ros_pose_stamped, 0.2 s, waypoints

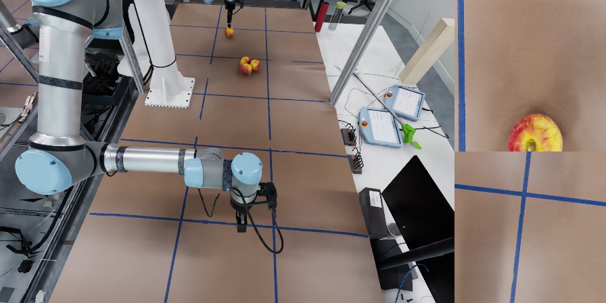R 434 -837 203, -1 -5 -100, 8 -100 5, 88. L 317 683 91, 0 0 -100, -2 -100 0, 87. Camera 399 -1114 996, -2 57 -82, 100 6 1
right_pose: {position: {x: 0.4340, y: -0.8370, z: 0.2031}, orientation: {x: 0.999, y: 0.042, z: -0.007, w: 0.025}}
right_gripper: {position: 0.0876}
left_pose: {position: {x: 0.3168, y: 0.6830, z: 0.0912}, orientation: {x: -1.000, y: 0.012, z: 0.002, w: 0.002}}
left_gripper: {position: 0.0875}

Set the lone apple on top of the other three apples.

left_pose: {position: {x: 0.3158, y: 0.6823, z: 0.0802}, orientation: {x: -1.000, y: 0.012, z: 0.002, w: 0.001}}
